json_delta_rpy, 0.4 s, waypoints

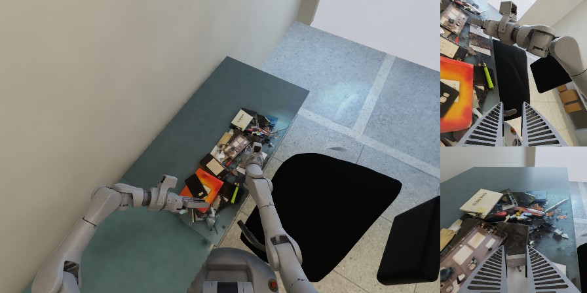R 783 -142 23, 78 -10 -61, -19 -98 -9, 33. L 425 99 185, 10 -83 -55, -53 -52 67, 31. Camera 73 11 1279, 50 2 -87, 1 -100 -1

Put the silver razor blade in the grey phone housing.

{"right": {"position": {"x": 2.2, "y": 0.0, "z": 3.7}, "rotation": {"roll": 0.5, "pitch": -0.2, "yaw": -0.2}, "grip": 0.26}, "left": {"position": {"x": 0.0, "y": -0.2, "z": 0.1}, "rotation": {"roll": 0.0, "pitch": -0.2, "yaw": -0.1}}}
